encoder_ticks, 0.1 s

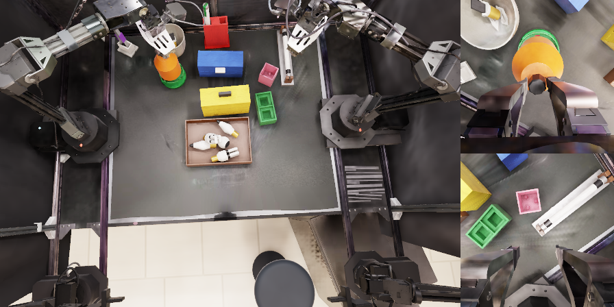R joints -38 -20 21 -1 80 2, 181 -252 242, 9 12 -99, 77 -64 0, 40. L joints 36 2 10 2 76 -4, 227 177 181, 1 0 -100, -80 -60 -1, 20. Camera -287 -21 1020, 19 -1 -98, -6 -100 0
1616,1824,2286,2037,2961,2069,40,2461,2070,2157,2068,2916,2006,20

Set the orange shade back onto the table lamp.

1616,1824,2286,2037,2961,2069,40,2460,2074,2166,2067,2902,2006,0
